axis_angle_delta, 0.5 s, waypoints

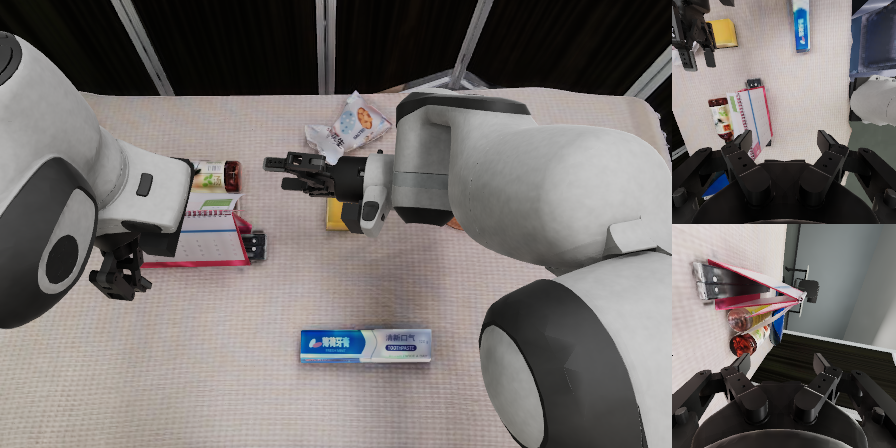R 523 135 149, 9 98 -19, -12 20 97, 85. L 329 245 309, -1 2 -100, -100 2 1, 85. Camera 168 9 853, 36 3 -93, 9 -100 1

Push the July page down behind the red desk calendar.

right position: -0.1 0.2 0.0; rotation: -0.54 0.24 0.81 0.2; gripper: 8.5
